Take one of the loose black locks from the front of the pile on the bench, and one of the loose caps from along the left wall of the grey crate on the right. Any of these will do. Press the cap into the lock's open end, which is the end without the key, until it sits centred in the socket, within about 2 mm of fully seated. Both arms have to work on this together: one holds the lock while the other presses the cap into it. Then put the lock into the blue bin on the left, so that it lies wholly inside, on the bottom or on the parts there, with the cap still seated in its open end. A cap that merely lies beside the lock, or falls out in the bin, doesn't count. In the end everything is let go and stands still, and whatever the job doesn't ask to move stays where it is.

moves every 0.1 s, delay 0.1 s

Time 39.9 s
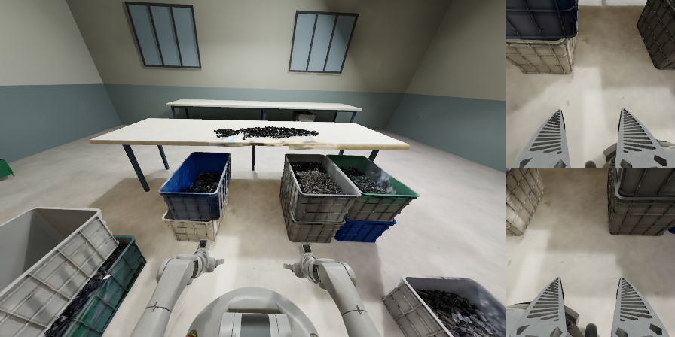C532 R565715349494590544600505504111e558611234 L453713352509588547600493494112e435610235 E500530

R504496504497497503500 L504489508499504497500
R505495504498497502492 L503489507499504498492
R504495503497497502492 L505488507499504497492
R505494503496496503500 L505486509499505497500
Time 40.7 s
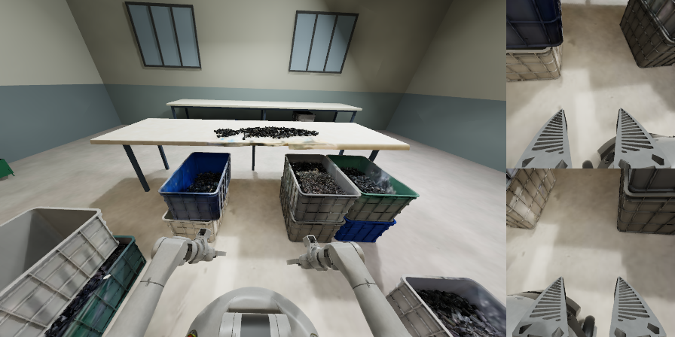C532 R569711352483593534598513513103e570611246 L456703358521588542597485482104e426607246 E500530

R502494502497497502493 L507488507499505498493
R504493503497497503500 L505487508499505498500
R504493504497497503500 L506487507499505497500
R505493504496497502500 L505487507499505497500
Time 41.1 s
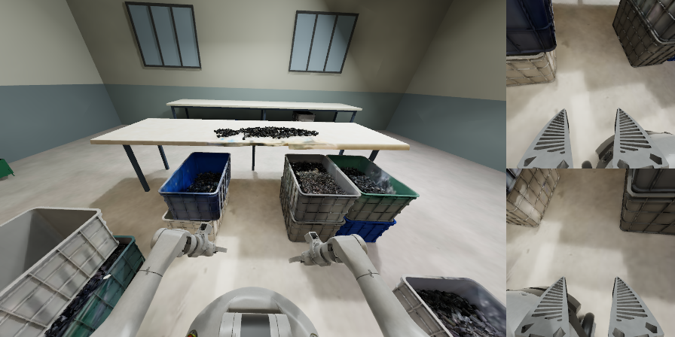C532 R569709352479593530597516516095e574610250 L458699360526588540596482477096e423606250 E500530

R504494503497497501500 L504491505499503498500
R504493504498498501492 L504491505499503499492
R503493502497498502492 L508489505499504498492
R504492502497497502500 L507487507499505498500
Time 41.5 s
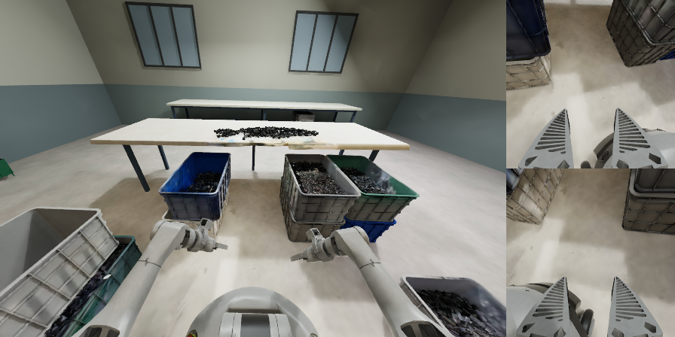C532 R571706353476594526596519519089e579609255 L460695362530588537594479472091e419604255 E500530

R505492503497497502500 L506487507499505498500e486490516
R506492503497497501500 L505487507499504498500
R505493503 L500490506499503499500
R508487505497497502493 L509482509499506498492
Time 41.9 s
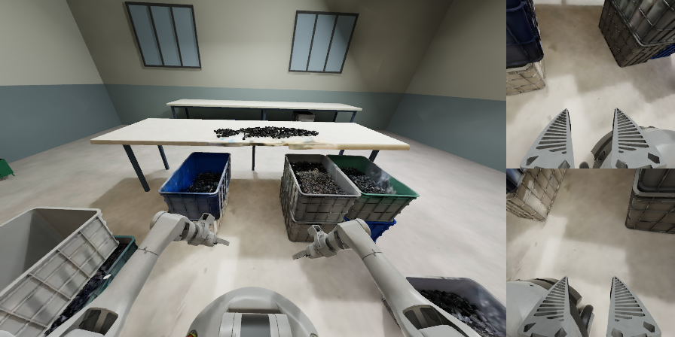C532 R573704354474594522595521522086e585606260 L463691365535587534591476467088e415600261 E500530

R510482504494495503493e527482527 L516473513499509496492
R520475509494496502488 L517465518500510496488
R525472512495497501493 L515464519500509497493
R522472510496497501489 L517464519500508497489
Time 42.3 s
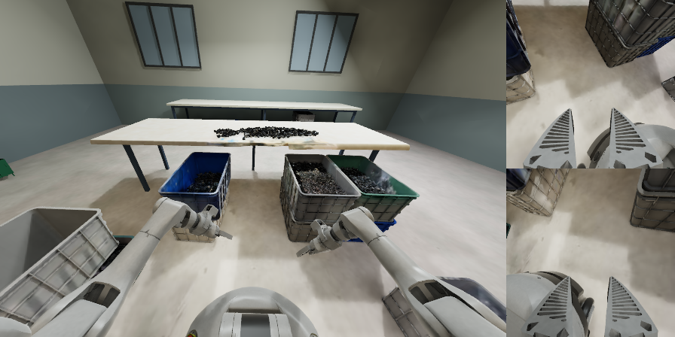C532 R576697355469594512593527526072e593600269 L470681369543586528585471456074e411594271 E500530

R520471509496497500493 L518464519500507498493
R520471507496498500488 L520463517501507498488
R520470508497499500492 L514462519502506499492
R520470507497499499488 L516463518501506500489
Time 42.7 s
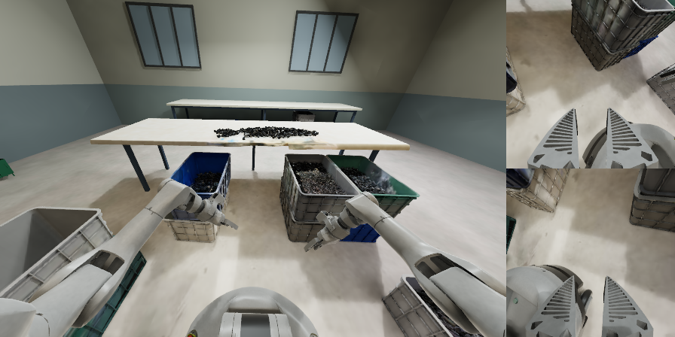C532 R583687357468594505591530529056e601592277 L479667374550584523579468447059e408584283 E500530

R519470505497499499493 L516463518501505500493
R520468506498500499489 L515460521502504500488
R523468507499500498493 L518461518502503500492
R524467506499500497490 L519460517502503500490
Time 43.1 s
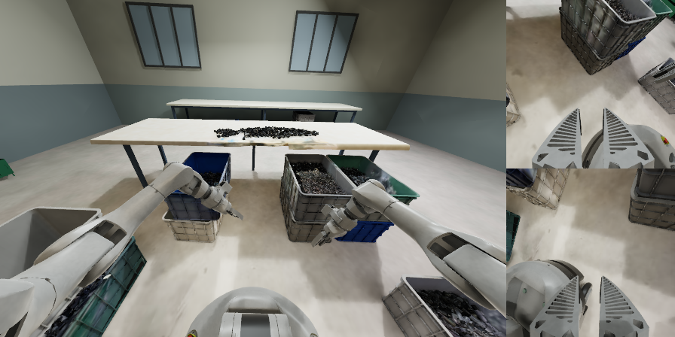C532 R589677357468595500590531529039e608582282 L488654379552583519574467441043e407572294 E500530

R520467504499501498494 L518460517502503501495
R522465506500501497500 L518459517
R520466505 L519458518502501500500
R518466504501500498500 L519458517
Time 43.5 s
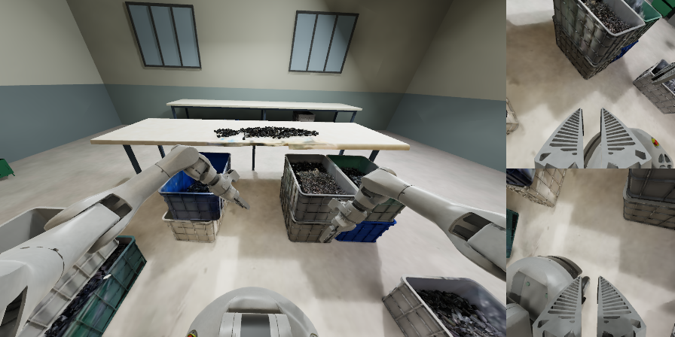C532 R596665356470595497591529529031e617568284 L498638384553583518572468438036e409558305 E500530

R516468500500501498500 L522460514501502500500
R515468499500501498500 L521460514
R515466501501500498500 L521459514
R512468499501500498500 L520460513
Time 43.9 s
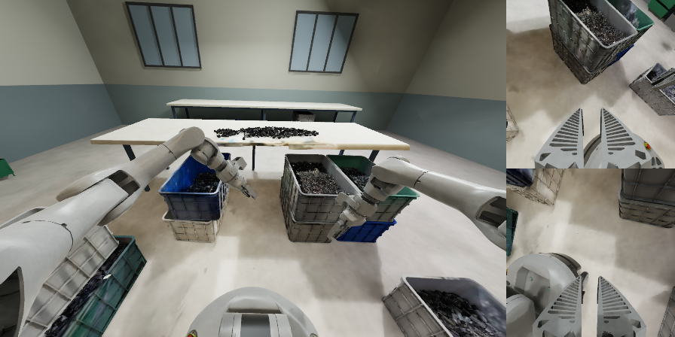C532 R601656353472596495592528528031e622559284 L505626388553583517571468437036e413548312 E500530

R510469498 L520462512
R510468497 L519463512500500501500e518463514
R509470494500500499500 L519464510e519463513
R507471493 L518462513
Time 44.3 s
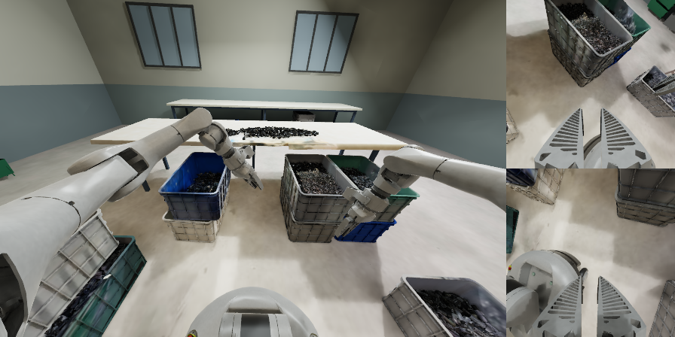C532 R605647349474596494592527528031e627549281 L513613391552584516571468437036e420535317 E500530

R504468497 L517466512501499500500
R503471493502499501500 L515473507
R502473490 L514474506
R501482496 L509483503
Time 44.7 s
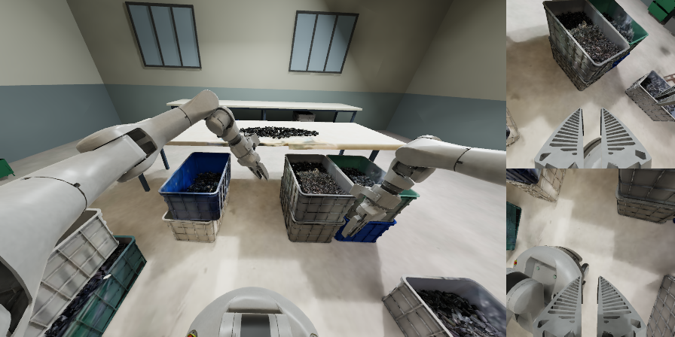C532 R606638343474596492592527529031e630540278 L519601395552584518572468438036e427525320 E500530

R499488505 L504492500e505488500
R499497502 L501499498e502493500
L501496502
L502497500
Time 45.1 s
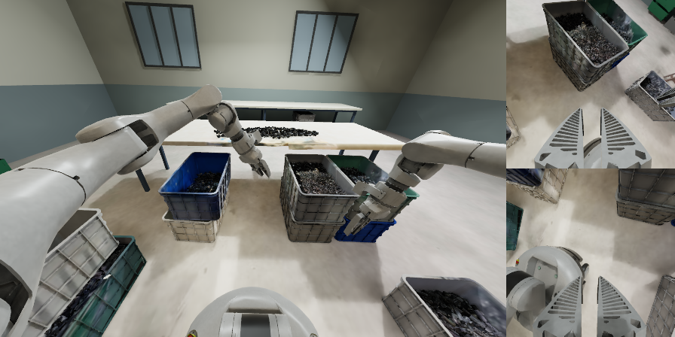C532 R606634344474596494592527529031e631537276 L520599396552584517572469438036e429521321 E500530

L501498500
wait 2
B505500500
B510500500
B515500500
B519500499
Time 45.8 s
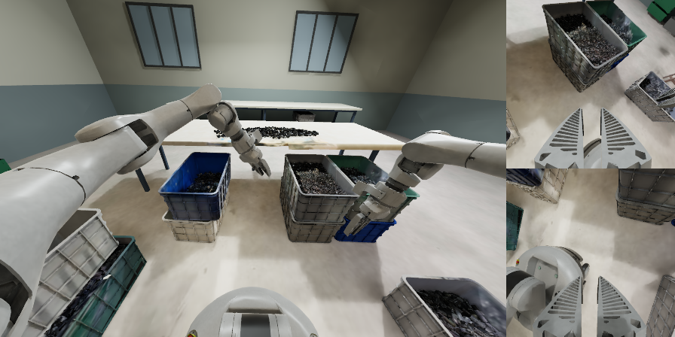C532 R606634344474596494592527529031e631537276 L520598396552584518572468438036e429521321 E500530

B521500499
B522499499
B522499500
B522499500
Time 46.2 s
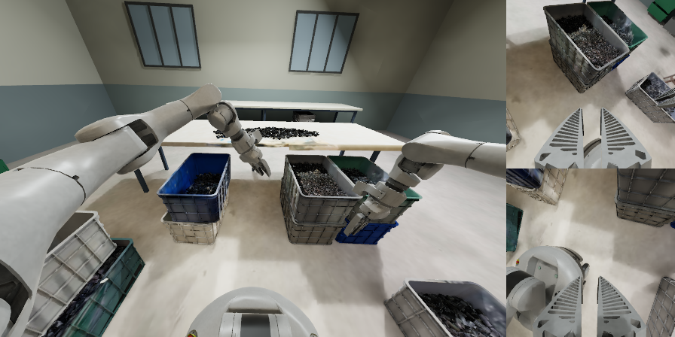C531 R605633343474596494592527529031e629536275 L519597395552584518572468438036e427519319 E500530

B522499500
B522499499
B523499499
B523499499
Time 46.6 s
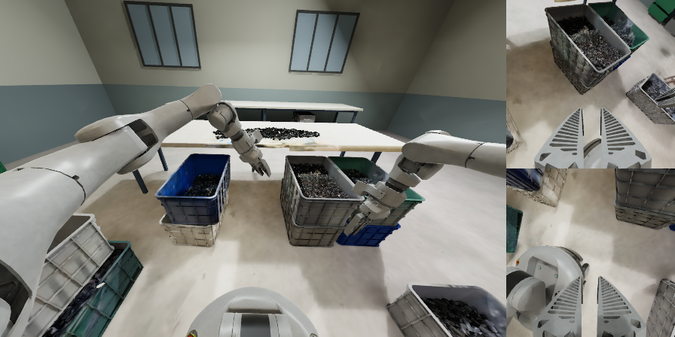C532 R604634342474596494592527529031e629538275 L518599394552584518572468438036e427521319 E500530

B523499499
B522499499
B522499499
B522499499
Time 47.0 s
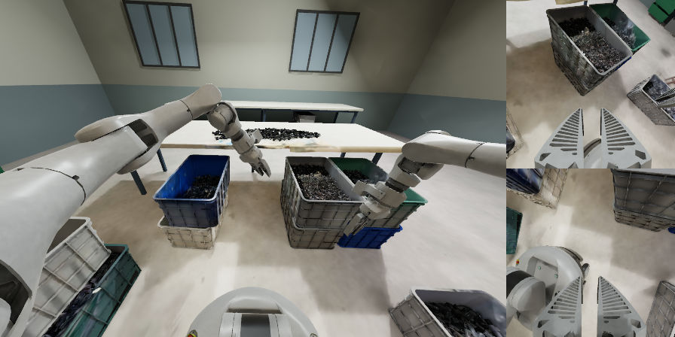C532 R607635342474596494591527530031e633538274 L521599393552584518572468439036e430521317 E500530

B522499499
B522499499
B522498499
B522498499
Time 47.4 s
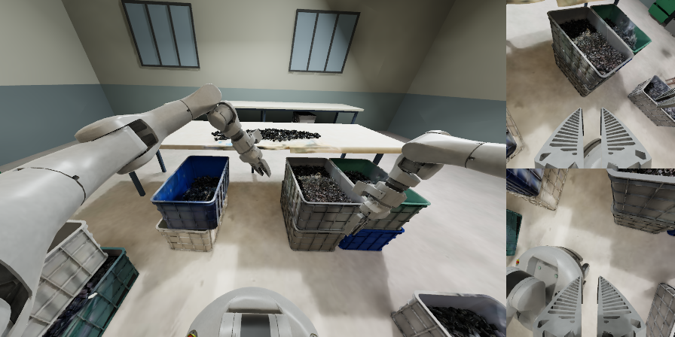C531 R605632342474596494592527529031e629535274 L519596394552584517572468438036e427518319 E500530

B522498499
B522498500
B522498500
B522498499
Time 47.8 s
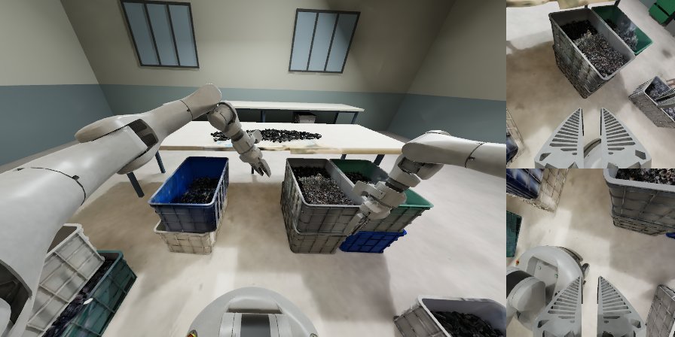C531 R604634343474596494592527529031e628537275 L518598396552584517571468437036e426521321 E500530

B522498499
B522498499
B522498499
B523498499
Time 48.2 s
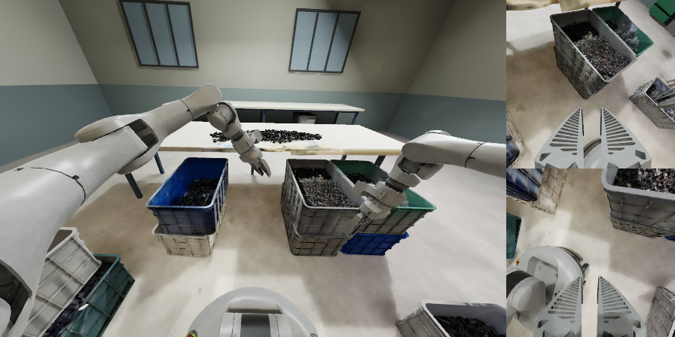C532 R607634344474596494592527529031e632538277 L521599396552584518572468438036e430521320 E500530

B523498499
B523498499
B522498500
B522498499
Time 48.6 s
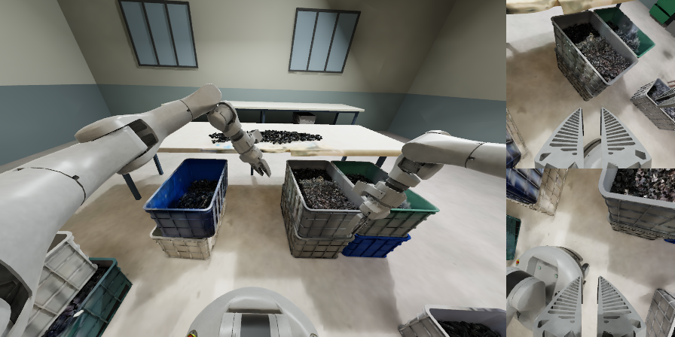C532 R604633348474596494592527529031e629537280 L519598400552584517572468438036e427520325 E500530

B522498499
B522499499
B522499499
B522498499
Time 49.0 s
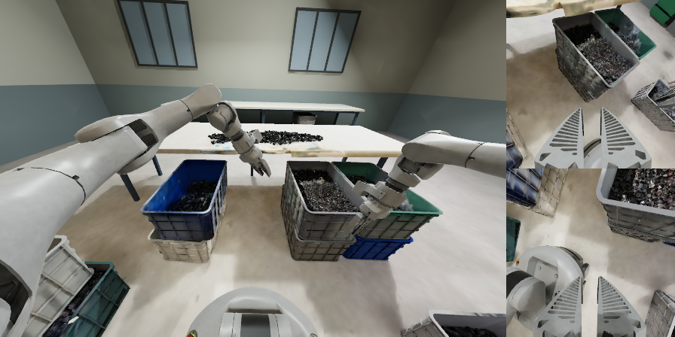C532 R604634342474596494592527529031e628537274 L518598394552584517572468438036e426520319 E500530

B522498499
B522498499
B522498499
B522498499
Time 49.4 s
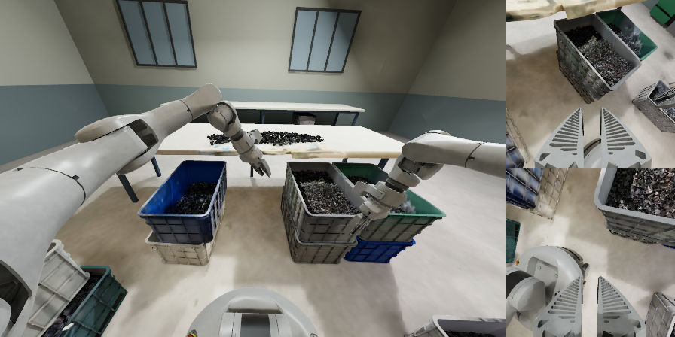C532 R605636341474596494592527529031e629539273 L520600394552584517571468437036e428523319 E500530

B522498499
B522498499
B522498500
B523498500
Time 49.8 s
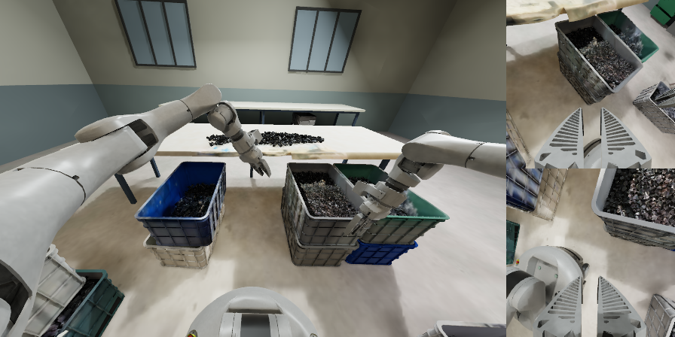C532 R606635343474596494592527530031e631538276 L519599395552584518572468438036e428521319 E500530

B523498499
B523498499
B522498499
B522499499
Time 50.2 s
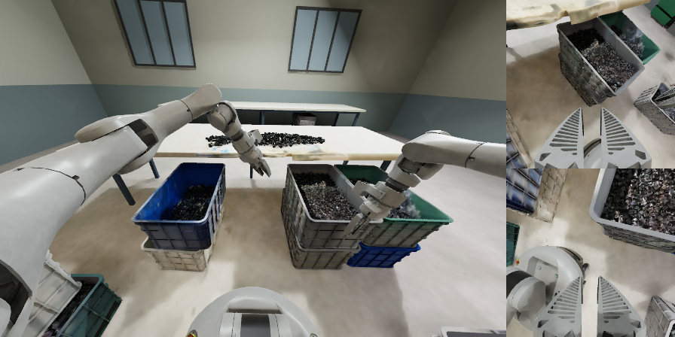C531 R607633345474596494592527529031e632536277 L522597397552584517571468438036e430520323 E500530

B522499499
B522498499
B522498499
B522498499
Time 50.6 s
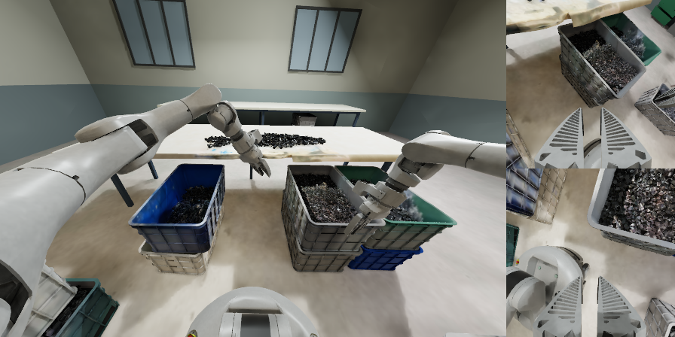C532 R605635343474596494592527530031e629539275 L519600394552584518572468438036e427522319 E500530

B522498499
B522498499
B522498499
B522498499
